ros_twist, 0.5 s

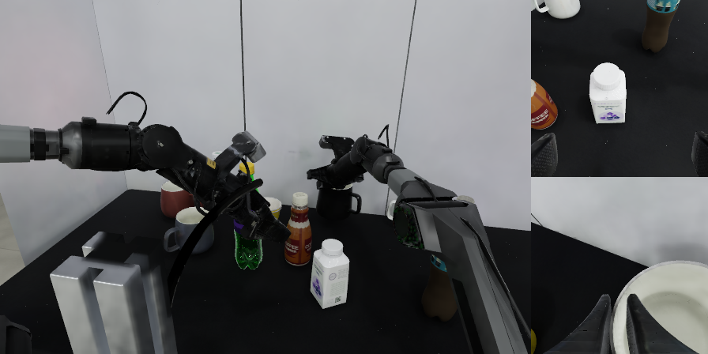R 610 -58 121, 62 45 -65, 45 -87 -17, 10. L 249 8 218, 38 -67 -64, -86 -51 2, 89. Camera -242 -90 512, 89 19 -41, 21 -98 0

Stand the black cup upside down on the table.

right_twist: {linear: {x: 0.001, y: 0.000, z: 0.003}, angular: {x: 0.00, y: 0.00, z: 0.00}}
right_gripper: {position: 0.000}
left_twist: {linear: {x: 0.000, y: 0.000, z: 0.000}, angular: {x: 0.00, y: 0.00, z: 0.00}}
left_gripper: {position: 0.090}
